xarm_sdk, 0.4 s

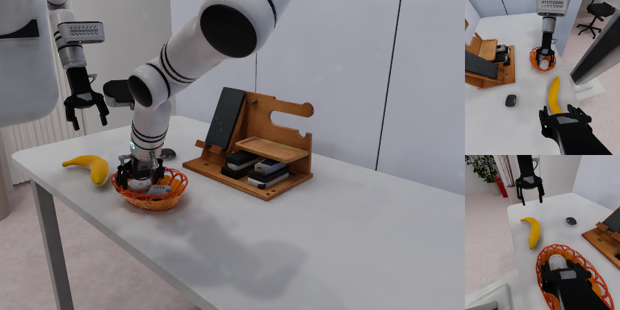R 253 24 36, 25 60 -76, 92 -39 0, 56. L 272 246 118, -7 -42 -91, -99 17 0, 61. Camera -152 -612 371, 69 63 -35, 67 -74 0
right.set_servo_cartesian([253.2, 23.6, 35.5, 179.9, -40.3, 67.4])
right.set_gripper_position(768)
left.set_servo_cartesian([271.6, 245.5, 118.0, 179.9, -25.0, -99.7])
left.set_gripper_position(835)

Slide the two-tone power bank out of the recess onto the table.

right.set_servo_cartesian([250.5, 15.4, 46.5, 179.5, -40.4, 67.7])
right.set_gripper_position(762)
left.set_servo_cartesian([271.5, 245.5, 117.7, 179.9, -25.0, -99.7])
left.set_gripper_position(849)
